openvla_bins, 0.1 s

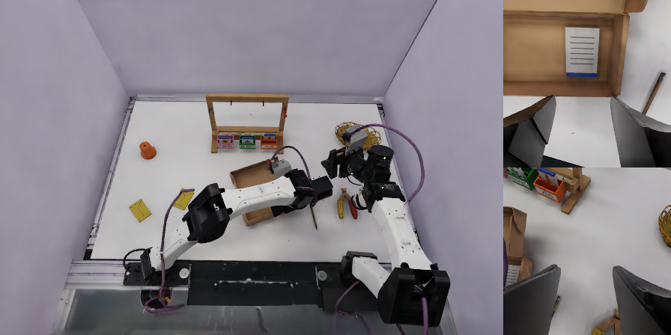R 262 -29 909, -40 -50 77, 90 -37 23, 56. L 105 124 958, -18 3 98, 92 -34 18, 63. Camera 974, 1 -50 -87

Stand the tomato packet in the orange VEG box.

128 128 128 128 128 128 160 129 128 129 128 128 128 175
